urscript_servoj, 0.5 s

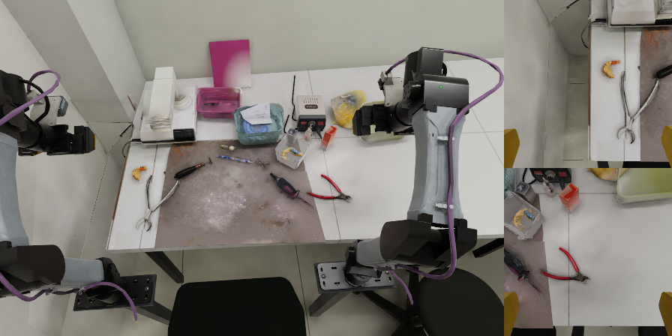R joints -13 77 98 -83 -5 -10, 276 -379 312, 46 -2 -89, -3 -100 0, 93. L joints 12 78 98 -83 5 11, 279 373 312, 47 1 -88, 0 -100 -1, 93. Camera -184 -47 891, 53 -2 -85, -6 -100 -2
servoj([-0.2323, 1.3508, 1.7040, -1.4529, -0.0923, -0.1803]) # right
rq_move(0) # right
servoj([0.2082, 1.3546, 1.7052, -1.4407, 0.0856, 0.1906]) # left
rq_move(0) # left

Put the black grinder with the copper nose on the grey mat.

servoj([-0.1957, 1.3640, 1.5869, -1.4096, -0.0691, -0.3839]) # right
servoj([0.0408, 1.3907, 1.5546, -1.2927, 0.0743, 0.2825]) # left
rq_move(87) # left
